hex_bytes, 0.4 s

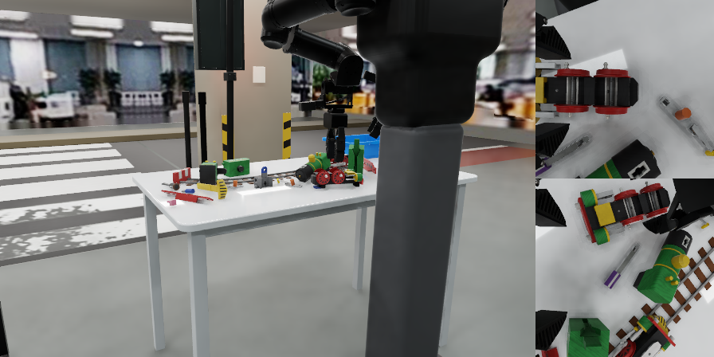R 364 175 1404, -41 90 14, 16 -8 98, 83. L 223 246 1323, -1 100 -1, -19 0 98, 65. Camera 344, 0 23 97, 100 0 0

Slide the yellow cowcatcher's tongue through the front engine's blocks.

8008008008008008002899827D77917DB7F5627725
